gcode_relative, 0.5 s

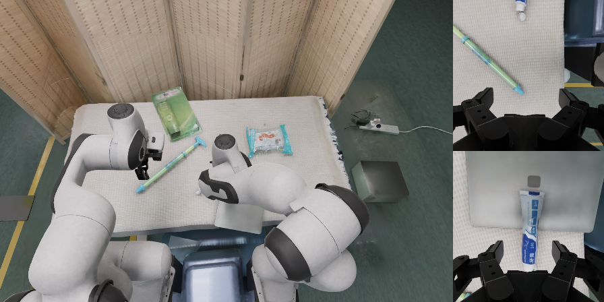R 339 -43 154, 1 0 -100, -99 14 -1, 64. L 331 240 315, -1 1 -100, -100 2 1, 85. Camera -115 -22 1198, 50 -3 -86, -2 -100 2

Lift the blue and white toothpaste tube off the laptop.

T1 G91 G1 X0.6 Y15.2 Z-13.2 A0.2 B-0.2 C-0.7 S64.0
